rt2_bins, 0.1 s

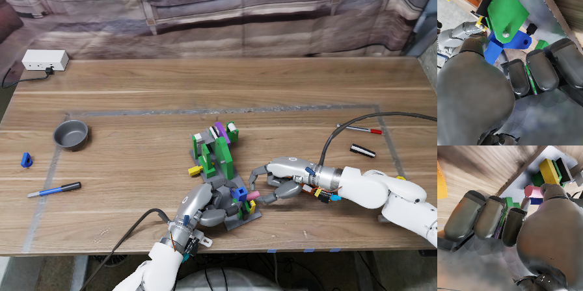R 445 -82 59, -25 60 -76, -92 -39 -1, 23, tips -41 -145 235, -39 -177 234, -14 -141 137, 7 -140 130, 21 -146 122. L 424 -32 76, 16 -87 -46, 98 19 -1, 20, tips -57 155 217, -58 185 218, -25 149 131, -6 151 126, 10 156 118. Camera 37 28 877, 57 -1 -82, -3 -100 0

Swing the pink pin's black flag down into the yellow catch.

0 129 123 137 128 129 127 179 128 128 128 128 128 128 128 128 128 128 128 128 128 128 128 128 128 128 128 128 128 255 128 128 128 128 128 128 128 128 128 128 128 128 128 128 128
